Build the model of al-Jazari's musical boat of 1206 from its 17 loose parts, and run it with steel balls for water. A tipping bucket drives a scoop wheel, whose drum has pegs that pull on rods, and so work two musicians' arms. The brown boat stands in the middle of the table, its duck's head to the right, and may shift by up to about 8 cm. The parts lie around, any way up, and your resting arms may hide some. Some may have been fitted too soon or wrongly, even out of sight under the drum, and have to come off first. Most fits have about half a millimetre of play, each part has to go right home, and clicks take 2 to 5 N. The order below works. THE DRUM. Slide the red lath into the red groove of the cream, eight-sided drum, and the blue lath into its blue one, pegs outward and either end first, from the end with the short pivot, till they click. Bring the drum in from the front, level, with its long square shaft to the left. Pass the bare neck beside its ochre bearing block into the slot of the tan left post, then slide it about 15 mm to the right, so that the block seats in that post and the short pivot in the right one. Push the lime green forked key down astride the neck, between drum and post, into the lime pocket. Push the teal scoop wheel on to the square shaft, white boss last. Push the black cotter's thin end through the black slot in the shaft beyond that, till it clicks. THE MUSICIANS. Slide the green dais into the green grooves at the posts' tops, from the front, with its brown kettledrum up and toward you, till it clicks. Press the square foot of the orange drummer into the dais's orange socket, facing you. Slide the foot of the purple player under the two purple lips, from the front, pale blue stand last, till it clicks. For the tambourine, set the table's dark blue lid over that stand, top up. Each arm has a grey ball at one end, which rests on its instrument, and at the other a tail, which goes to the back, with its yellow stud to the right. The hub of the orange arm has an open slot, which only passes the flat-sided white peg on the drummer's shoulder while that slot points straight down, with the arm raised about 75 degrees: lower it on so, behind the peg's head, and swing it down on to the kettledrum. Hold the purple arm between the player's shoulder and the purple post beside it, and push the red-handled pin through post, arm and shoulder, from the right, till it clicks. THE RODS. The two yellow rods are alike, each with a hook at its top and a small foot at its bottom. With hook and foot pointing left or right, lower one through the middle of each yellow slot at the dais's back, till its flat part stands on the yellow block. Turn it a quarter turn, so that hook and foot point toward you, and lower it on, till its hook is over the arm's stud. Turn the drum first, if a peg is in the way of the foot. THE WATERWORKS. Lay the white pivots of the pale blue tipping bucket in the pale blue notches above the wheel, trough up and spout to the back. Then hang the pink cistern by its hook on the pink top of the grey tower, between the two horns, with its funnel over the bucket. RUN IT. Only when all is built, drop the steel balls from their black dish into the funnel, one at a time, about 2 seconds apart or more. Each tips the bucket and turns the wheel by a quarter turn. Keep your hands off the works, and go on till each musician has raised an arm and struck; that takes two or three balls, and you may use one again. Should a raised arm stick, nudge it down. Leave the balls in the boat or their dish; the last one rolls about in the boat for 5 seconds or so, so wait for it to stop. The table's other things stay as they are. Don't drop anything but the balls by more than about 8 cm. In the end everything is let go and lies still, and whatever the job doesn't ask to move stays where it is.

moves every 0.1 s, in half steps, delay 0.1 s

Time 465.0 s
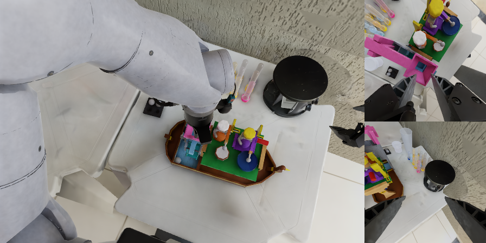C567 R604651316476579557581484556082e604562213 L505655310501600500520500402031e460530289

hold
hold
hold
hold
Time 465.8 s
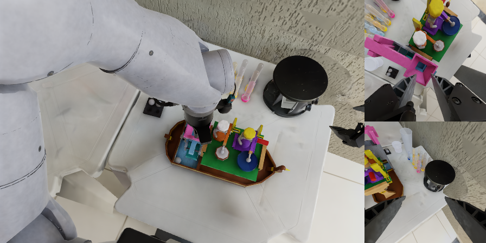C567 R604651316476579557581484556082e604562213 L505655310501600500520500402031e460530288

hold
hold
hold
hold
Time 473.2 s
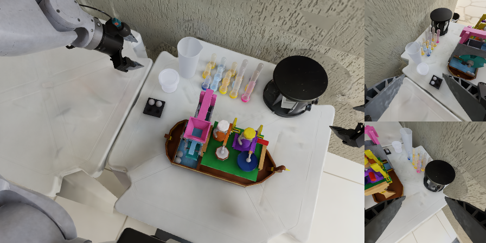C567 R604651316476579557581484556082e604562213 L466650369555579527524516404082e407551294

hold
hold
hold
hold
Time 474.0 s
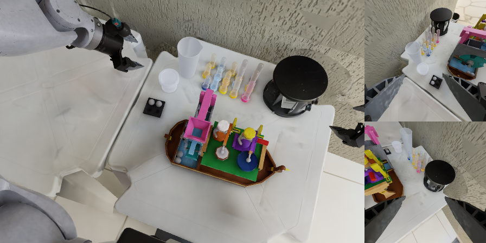C567 R604651316476579557581484556082e604562213 L466650369555579527524516404082e407552294

done
